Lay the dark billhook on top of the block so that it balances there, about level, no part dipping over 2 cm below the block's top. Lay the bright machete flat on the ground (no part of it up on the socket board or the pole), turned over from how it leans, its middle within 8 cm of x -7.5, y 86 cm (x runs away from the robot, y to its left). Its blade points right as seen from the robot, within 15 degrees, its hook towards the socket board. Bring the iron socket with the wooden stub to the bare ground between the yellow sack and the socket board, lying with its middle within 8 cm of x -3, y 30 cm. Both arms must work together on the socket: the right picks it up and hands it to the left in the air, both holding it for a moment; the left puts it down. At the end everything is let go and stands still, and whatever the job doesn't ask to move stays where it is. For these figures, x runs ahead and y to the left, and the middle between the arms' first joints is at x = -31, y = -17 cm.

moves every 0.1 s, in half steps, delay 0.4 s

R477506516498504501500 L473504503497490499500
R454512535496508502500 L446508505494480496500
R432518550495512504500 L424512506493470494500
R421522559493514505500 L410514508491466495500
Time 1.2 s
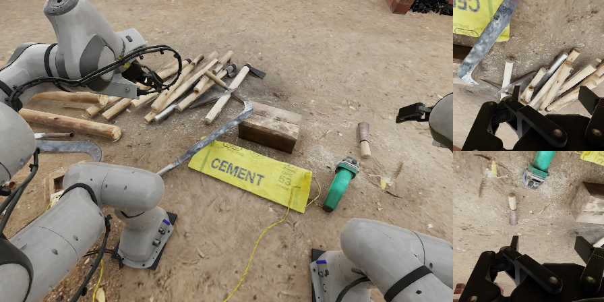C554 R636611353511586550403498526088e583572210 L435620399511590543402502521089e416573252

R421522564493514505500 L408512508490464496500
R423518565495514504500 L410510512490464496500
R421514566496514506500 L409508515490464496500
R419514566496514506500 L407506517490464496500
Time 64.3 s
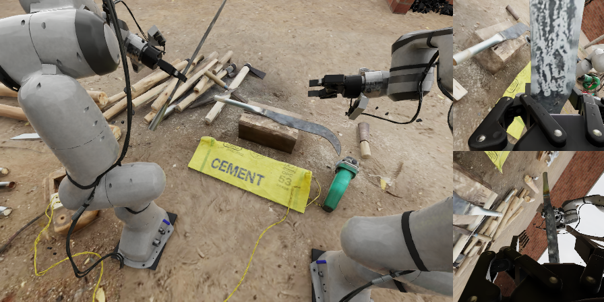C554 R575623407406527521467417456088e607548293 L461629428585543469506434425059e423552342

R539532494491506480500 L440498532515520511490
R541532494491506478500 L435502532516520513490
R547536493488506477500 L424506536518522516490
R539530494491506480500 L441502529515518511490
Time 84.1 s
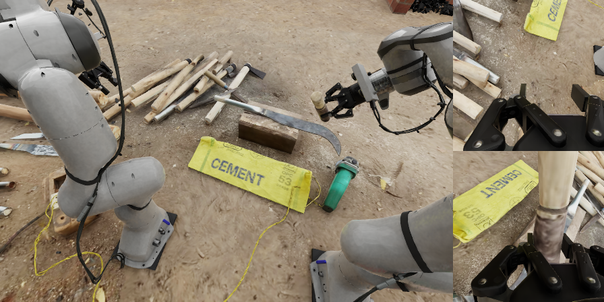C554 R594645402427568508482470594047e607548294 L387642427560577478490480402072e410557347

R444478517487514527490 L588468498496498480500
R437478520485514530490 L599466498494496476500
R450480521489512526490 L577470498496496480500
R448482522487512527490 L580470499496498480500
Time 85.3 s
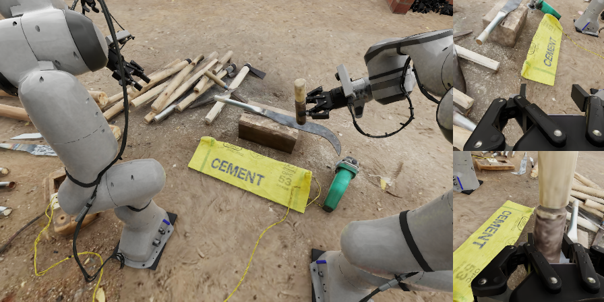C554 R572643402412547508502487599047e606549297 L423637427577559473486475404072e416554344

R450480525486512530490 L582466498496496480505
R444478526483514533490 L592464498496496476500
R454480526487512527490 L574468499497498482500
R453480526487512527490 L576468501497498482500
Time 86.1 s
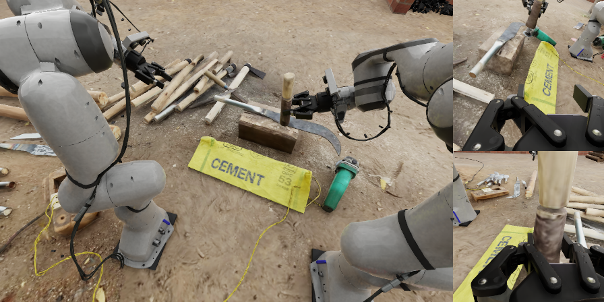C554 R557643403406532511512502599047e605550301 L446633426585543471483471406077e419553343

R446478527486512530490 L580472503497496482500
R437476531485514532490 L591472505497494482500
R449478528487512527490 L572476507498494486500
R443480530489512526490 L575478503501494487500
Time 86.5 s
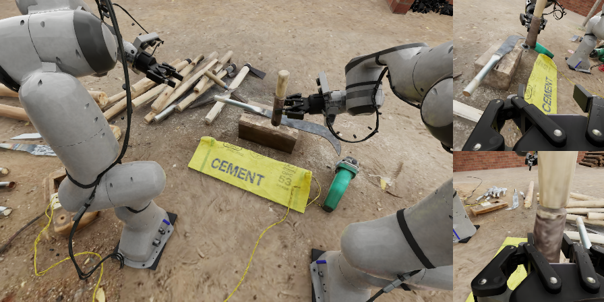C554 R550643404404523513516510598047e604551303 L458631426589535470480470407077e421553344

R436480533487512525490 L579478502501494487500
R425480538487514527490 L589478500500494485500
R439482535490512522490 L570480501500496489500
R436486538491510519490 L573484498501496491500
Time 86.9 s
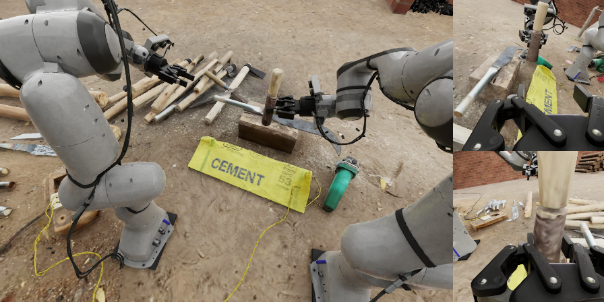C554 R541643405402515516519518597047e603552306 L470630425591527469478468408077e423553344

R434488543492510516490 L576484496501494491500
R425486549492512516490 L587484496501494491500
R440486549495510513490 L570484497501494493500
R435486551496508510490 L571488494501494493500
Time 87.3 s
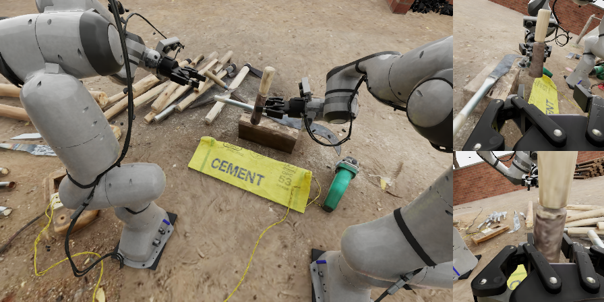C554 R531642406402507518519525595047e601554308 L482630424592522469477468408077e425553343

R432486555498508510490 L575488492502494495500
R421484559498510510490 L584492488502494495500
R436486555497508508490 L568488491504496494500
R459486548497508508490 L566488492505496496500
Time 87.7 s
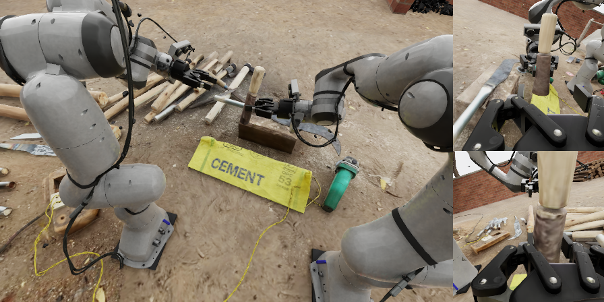C554 R521642407402504519520529594047e599555310 L493631421593519469476468408077e428552342

R483486542499508507490 L557488496505496496500
R498486542499508507490 L548488500505494496500
R502486540499508507490 L546486500505494496500
R501484539499508509490 L541486500504494494500
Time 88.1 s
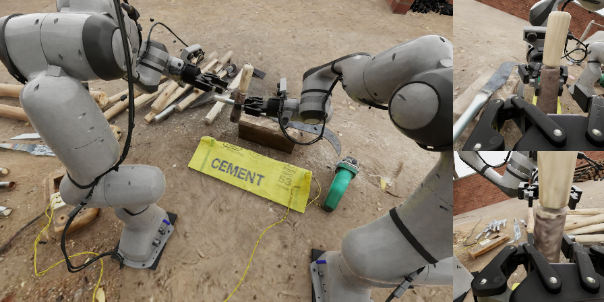C554 R511642409402503520520530593047e596556313 L504632418593518469476467409077e430552341

R501488532499506507490 L538484502504496494500
R500492522498504505490 L530484505505496496500
R500496511 L526484506505496496500
L525482509507496495500
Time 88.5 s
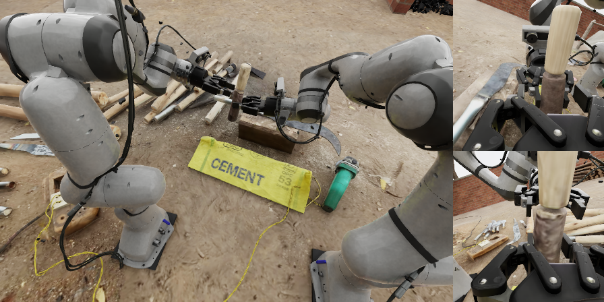C554 R510641411402502521521530593047e596557314 L511634416593519469477467409077e432551341

L525482507506496493500
R498498496 L521482509506496493500
R498498496 L521482509506496493500
R500498496 L521482509507494495500
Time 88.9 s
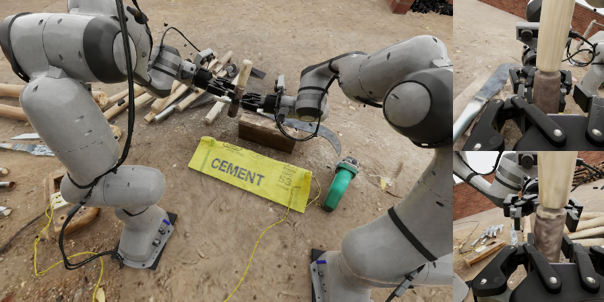C554 R510640415403500523522531592047e596558315 L515634415593519469476467409077e433551340

L517482510507494495500
L514482512507496495500
L509480511507496495500
L507478512506496493500
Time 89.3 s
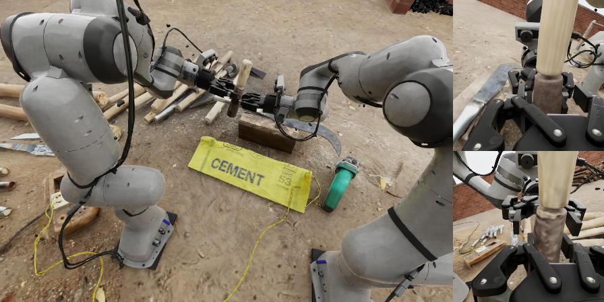C554 R509640415403500523522531592047e596558316 L517635414593518469476466409077e434551340

L507478512506496493500
L507478512506496493500
L506482510505498496460
L505488507503498497460
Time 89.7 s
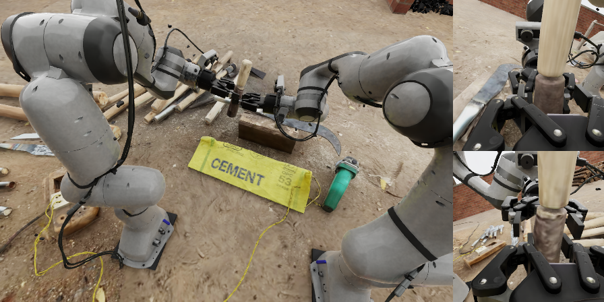C554 R509640415403500523522531592047e596558316 L518635414593519470477466409077e434551340

L504494505504500498460
L502498504502500499460
L501502502500500500460
L500500500500500500460
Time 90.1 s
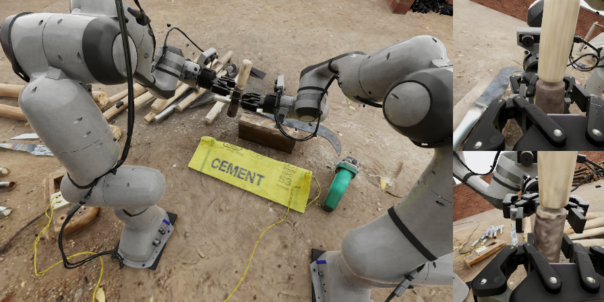C554 R509640415403500523522531592047e596558315 L519633415594517471478468408068e434551339

L500500500500500500460
L500500500500500500460
L498502501500500500460
L498502501
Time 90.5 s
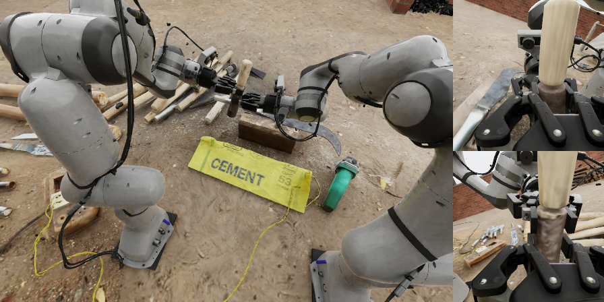C554 R509640415403500523522531592047e596558315 L519632415594517472478470407041e434551339

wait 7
R499500498500500500533
R499500498500500500533
R500500500500500500533
R499508498500500500525 L500496500
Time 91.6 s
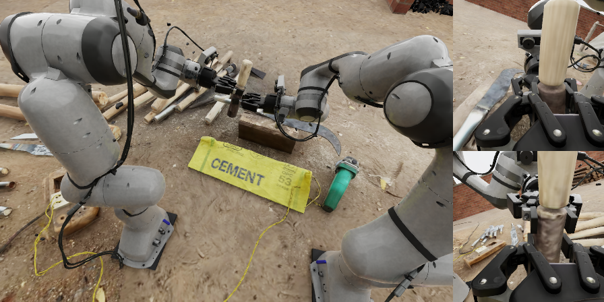C554 R510640415403500523522531592047e596558315 L519632415594517472478470407041e434551339

R499516498499500498516 L502490499
R501518502500500500506 L502490499
R501518502 L502488499
R500516504 L502488499
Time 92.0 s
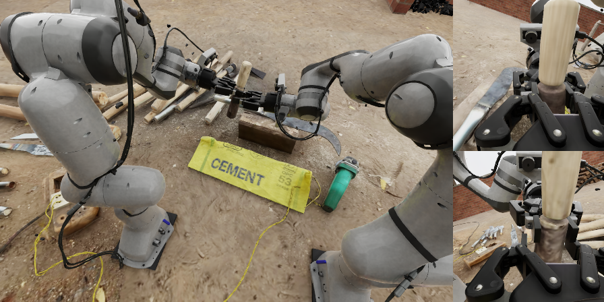C554 R510638415403499523522531593068e596557314 L519634415595518473479470407041e434551339

R500514506 L502488499
R500510506 L502488499
R499506507 L502490499
R499500507 L502492499
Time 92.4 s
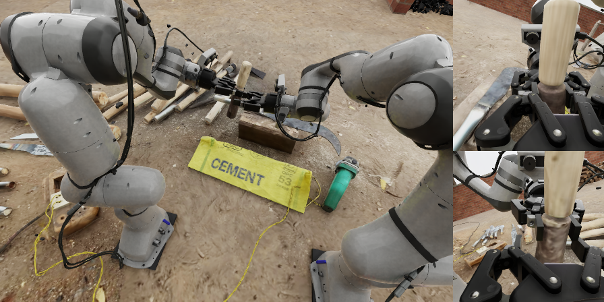C554 R510638414403500523522531592080e596557314 L519634415595518473479470407041e434551339

R499496507 L500496500
R504496505 L471494508
R509496501 L443490515
R516498496 L417486524
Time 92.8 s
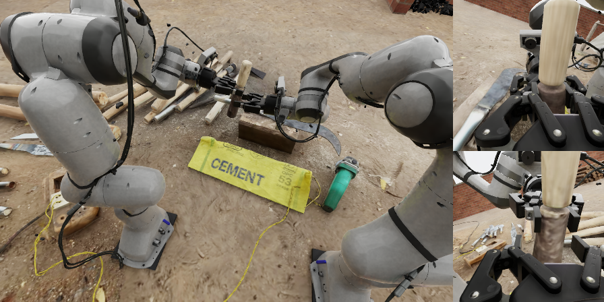C554 R510640414403500523522531592080e596558315 L519633415595517472478470407041e434551339

R513498495 L431488522
R516500491 L426494520500500504490
R519500488 L426498514499502509490
R522500486 L417502513500502511490
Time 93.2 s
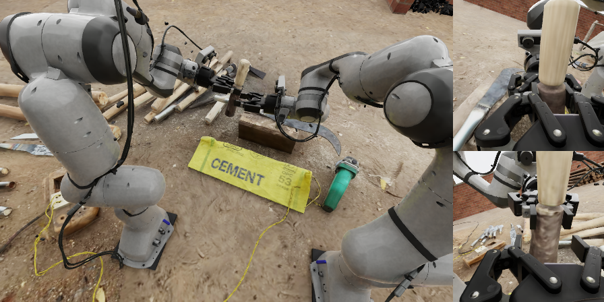C554 R510640415403500524522531592080e596558315 L516632416594517471477470407041e433551339

R520500485 L437500511499500507490
R520502481 L435510506501502513490
R521502478 L432520498504502520490
R522502475 L423526493505504526490
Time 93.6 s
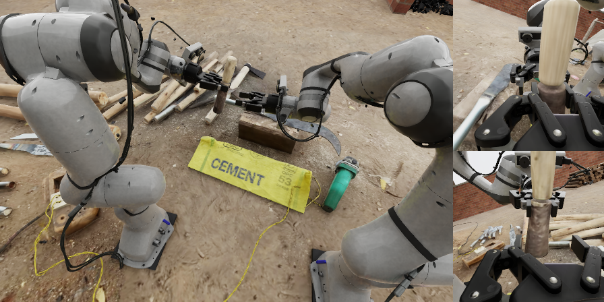C554 R512640416403499524523531592080e596558315 L503631419594520471478470407041e431551339

R528500473 L417534489507504532490
R530500472 L418542485508504536490
R528498473 L434538487509502533490
R527496471 L437544485510500535490
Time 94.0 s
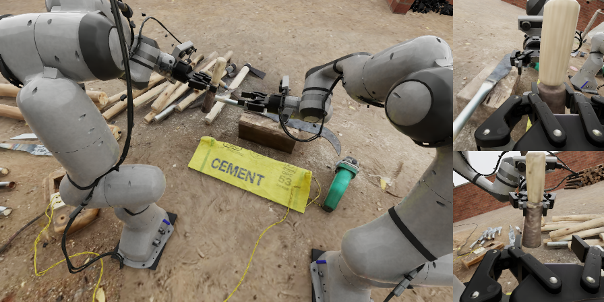C554 R514640416403498525523531592080e597558315 L493634420591527470479469407041e429551339

R529492471498496496500 L438550481511500537490
R524492470498496496500 L444548480509500533490
R526490469498496496500 L441550477510500535490
R528490469498496496500 L433554476512500538490
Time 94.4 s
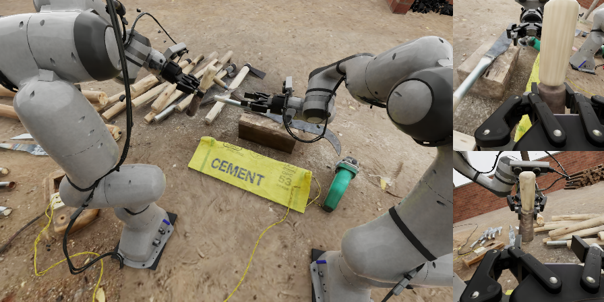C554 R517640416403498525523531592080e598558315 L480639418585542467480469407041e428550337

R525490468498496496500 L441548477510500535490
R528490469498496494500 L437548474512500534490
R528490469498496494500 L433552474514500538490
R525490468498496496500 L441548477512500534490
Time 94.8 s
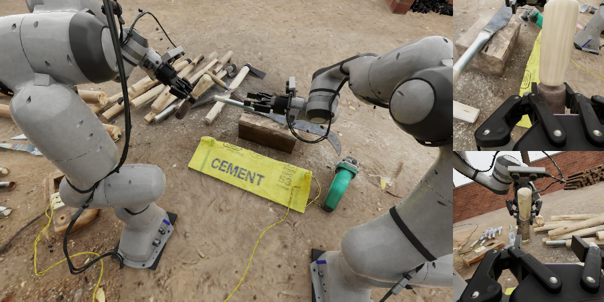C554 R520640415403498525523531592080e599557315 L471646416575557467483469407041e428549333

R525488468497496497500 L437548474513502536490
R527490467497496497500 L433552474514502538490
R524490470497496497500 L441546477512502534490
R526488469497496497500 L437548474513504536490
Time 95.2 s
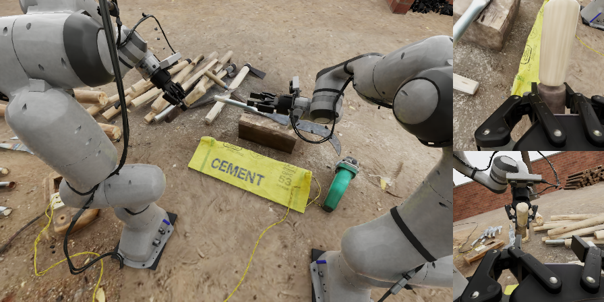C554 R523639414403498525523530593080e600557313 L461653413563571468486470406041e428548329

R526486469496496495500 L433550474514504538490
R524488468494496496500 L442546477514504533490
R524486468494496496500 L440548475515504535490
R525484468495496498500 L435552475516506537490
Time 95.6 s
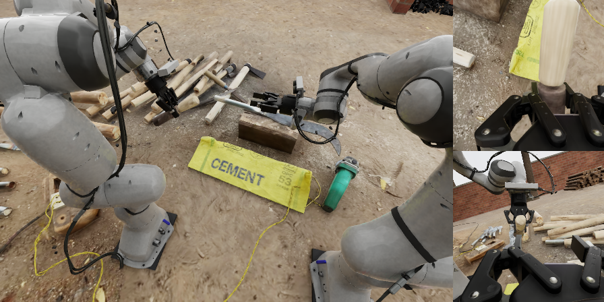C554 R526639414403498525523529593080e600556312 L451660410549582469489471405041e428547326

R524486470495496498500 L441546477515506535490
R524486470494496496500 L443552474513506531490
R523488471494496496500 L445560471513506531490
R522486469494496496500 L441568468513506531490
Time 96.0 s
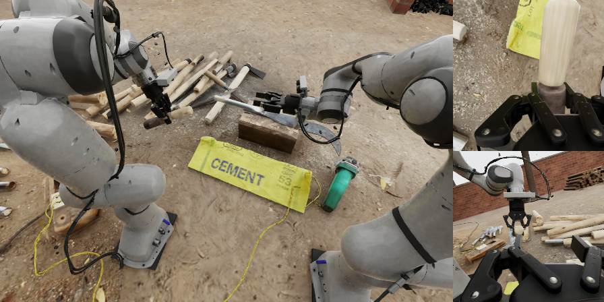C554 R529638413403498525523529593080e601555311 L442667407533590471492472404041e429547323

R518488471495496498500 L459550474512504523490
R518488471495496498500 L465554474512504519490
R520488470494496496500 L465560474511506517490
R523488471494496496500 L461572469512506519490
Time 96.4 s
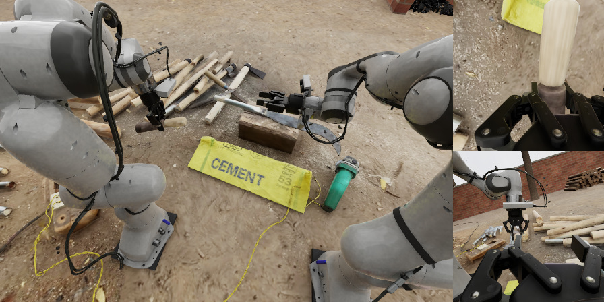C554 R532636412403498525523529593080e602555310 L433676403518595474494474404041e429546321

R519488473494496496500 L472558475508506514490
R519488473495498498500 L474566474507504512490
R520488470495498498500 L475572476507506512490
R522488469494496496500 L469584474508506514490
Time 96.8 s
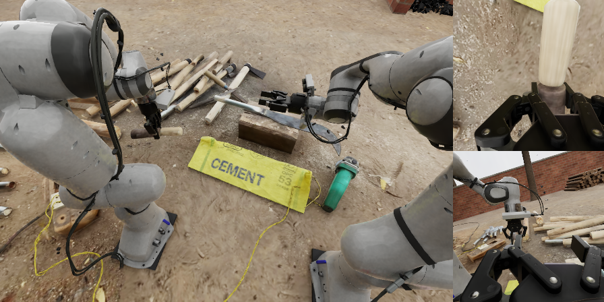C554 R534635412403498525523529593080e602554309 L426684399508597476495477403041e429546321

R518490471494496496500 L478568479506506510490
R521486472494496496500 L487572486505504507490
R524484470495496498500 L496576495506504504490
R528482469495496498500 L500572500505504502490
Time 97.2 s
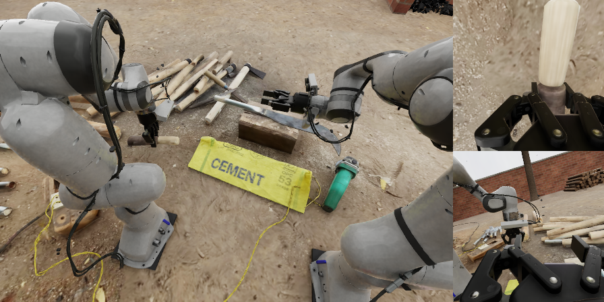C554 R536634411403498525523529593080e602553308 L421693395502598478496478402041e429547324

R532482467494498496500 L503566501504506500490
R532482467492498497500 L503552503504506500490
R532482467492496497500 L502538506504504500490
R524486468494496496500 L502524506
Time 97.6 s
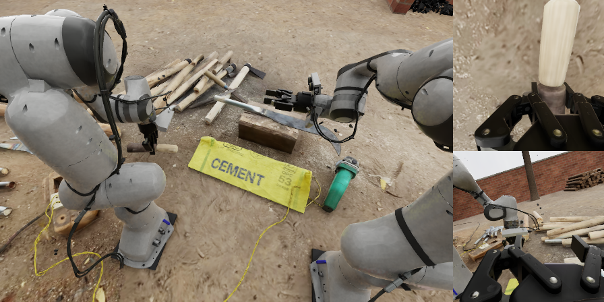C554 R538633411403498524523529593080e603553306 L419703392498598479497479402041e427548330

R515490470494496496500 L501514508504504500490
R508494473495496498500 L500508511504504500490
R504496472495496498500 L500504511504504500490
R503498475494496496500 L501504508504504500530
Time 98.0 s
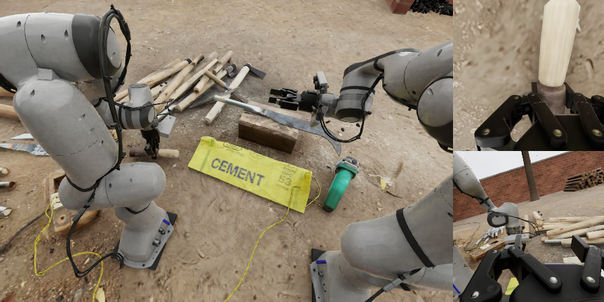C554 R542631410403498525523529593080e604552305 L419710391498598479496479402041e426550338

R503498477494498496500 L500506506504504500530
R505496481495498498500 L502506506504504500530
R503496486 L503506501502502499521
R502496490 L502506495500502500511
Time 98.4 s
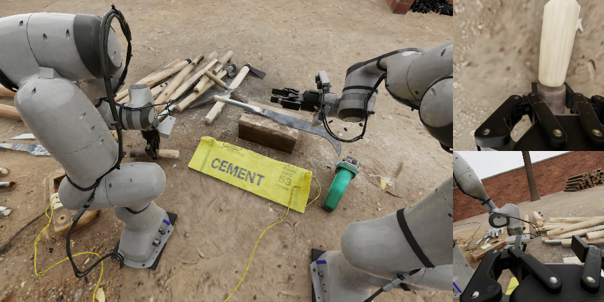C554 R543630409403498524523529593080e604552304 L419710392498598479496479402041e426551339

R498500496 L504508494
R498502501 L504506494
R497502503 L504506494
R497502503 L502504495
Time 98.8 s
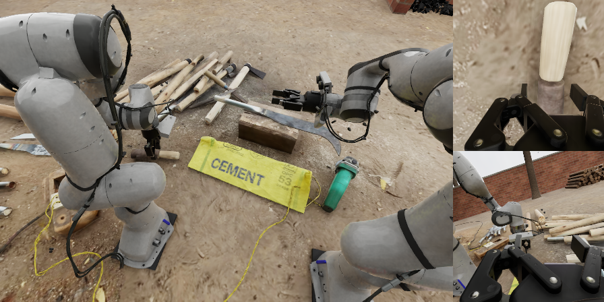C554 R544630407403500523522531593080e604551302 L419710393497598481495481402070e426551339

R498502505 L502502495
R500502504 L501500497
R500502504
R500502504
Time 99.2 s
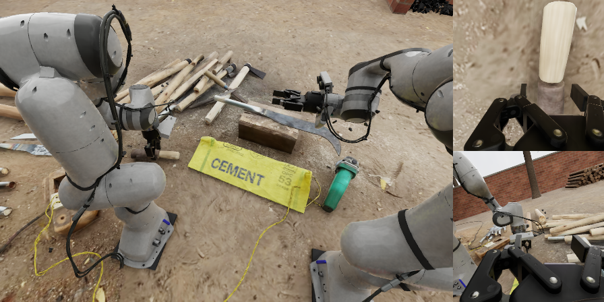C554 R544630406403500523522531592080e604550301 L419711393497598480494480402071e426551340

R500502504 L500472500
R500502504 L499446503
R500502504 L500416504
R500502504 L502394506
R500502504 L504406505
R500502504 L507402506
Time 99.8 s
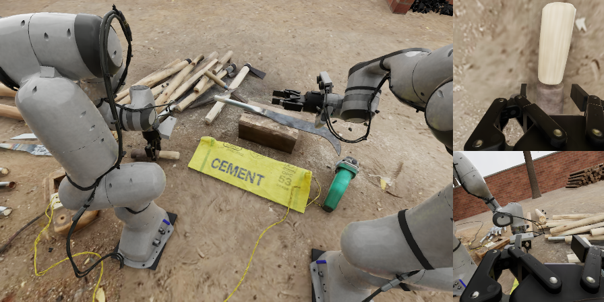C554 R544630406403500523522531593080e604550301 L419711392497598481494480402071e426551339

R500500504 L509406507
R500500504 L512410508
L513432505498502494500
L515438505498502494500
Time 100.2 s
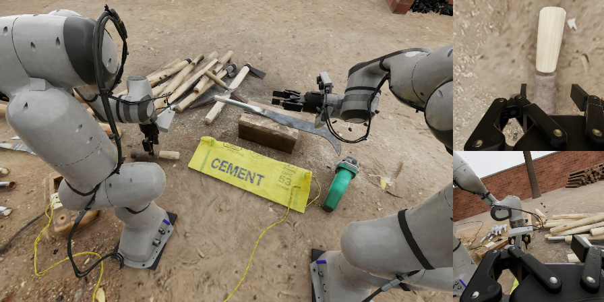C554 R544630406403500523522531592080e604550301 L418701394495598481496481402071e428548329

L517446504498502494500
L519448503497504493500
L519452505497504493500
L519456503497504493500
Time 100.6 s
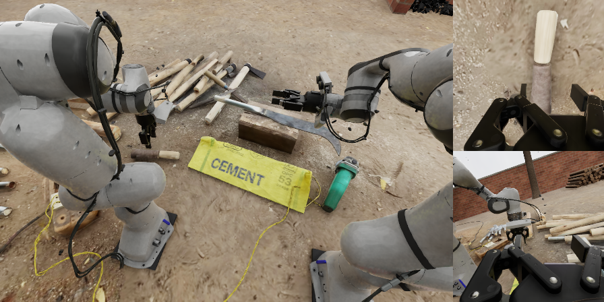C554 R544630406403500523522531592080e604551301 L418690396495598482496482402071e429546320

L519460503498504494500
L519462503497504493500
L519462503495504493500
L519462503495504493500
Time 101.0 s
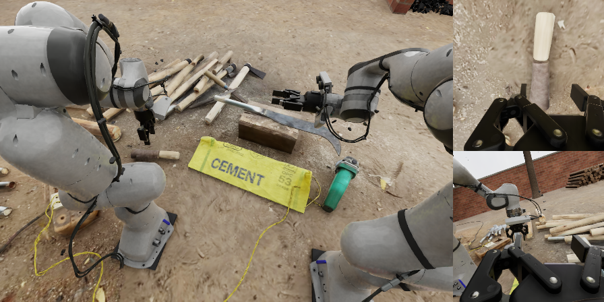C554 R544630406403500523522531592080e604551302 L418685396495598482496482402071e430546316

L518468501497504493500
L520474500497504493500
L518478497497504493500
L518482497497504493500
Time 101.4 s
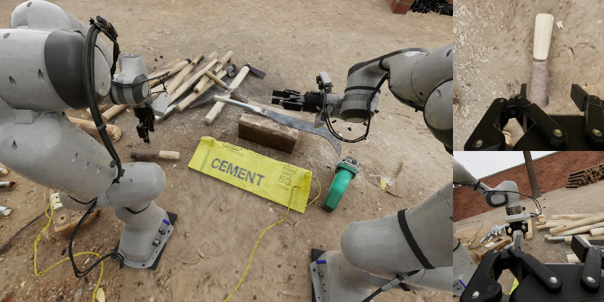C554 R544630406403500523522531592080e604551302 L418682397495598482496482402071e431546314

L518482497497504493500
L518482497497502493500
L514484498
L508488499
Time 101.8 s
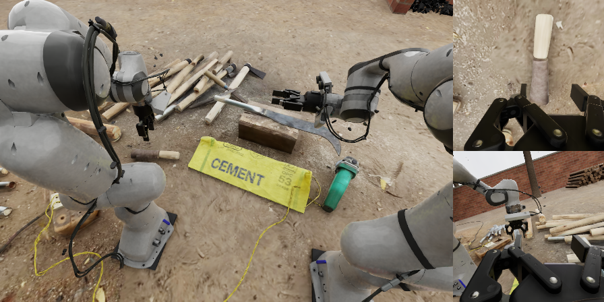C554 R544630406403500523522531592080e604551302 L418681398495598482496482402071e431546313

L502494499
hold
hold
hold
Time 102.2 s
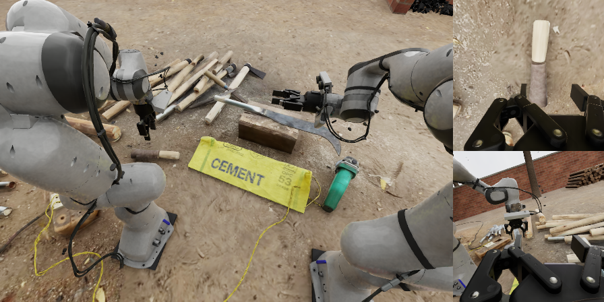C554 R544630406403500523522531593080e604551302 L420679397497598481495481402071e431546312

hold
hold
hold
hold
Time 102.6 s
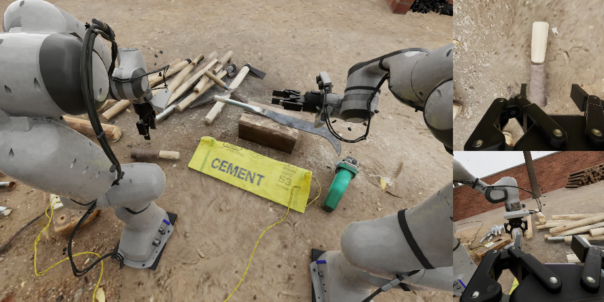C554 R544630406403500523522531593080e604551302 L420678397498598481495481402071e431546311

hold
hold
hold
hold
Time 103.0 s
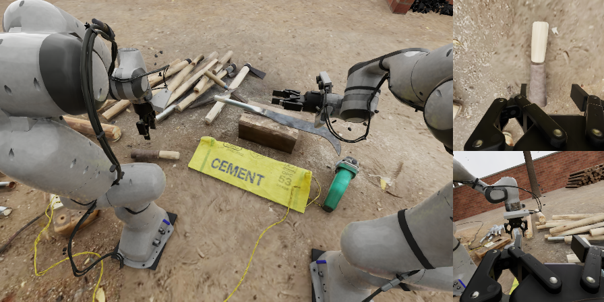C554 R544630406403500523522531593080e604551302 L420678397498598481495481402071e431546311

hold
hold
hold
hold
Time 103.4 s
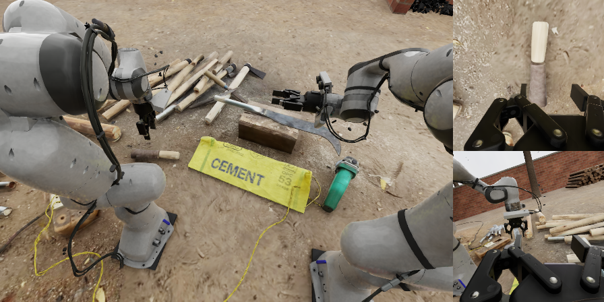C554 R544630406403500523522531593080e604551302 L420678397498598481495481402071e431546311

hold
hold
hold
hold
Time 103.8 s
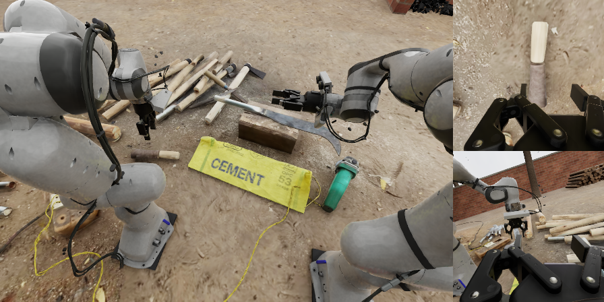C554 R544630406403500523522531593080e604551302 L420679397498598481495481402071e431546311

done
